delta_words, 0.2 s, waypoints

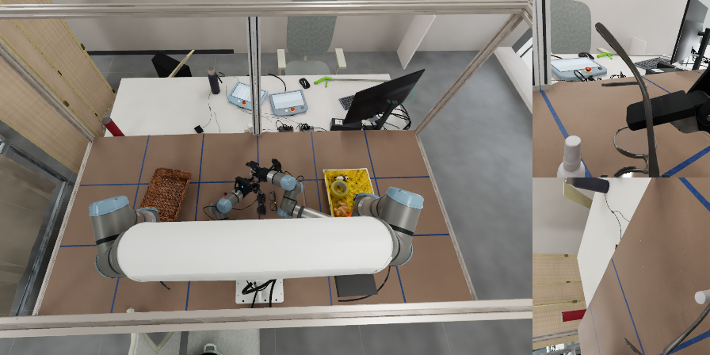R -87 1366 740, -71 47 52, 39 88 -27, 88. L -53 1474 716, 55 41 72, 82 -15 -55, 49. Camera 1585, 1 89 45, 100 -1 0

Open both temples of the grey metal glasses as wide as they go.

R right 9 down 4 away 9 tipaway 0 close 1 L right 0 close 40
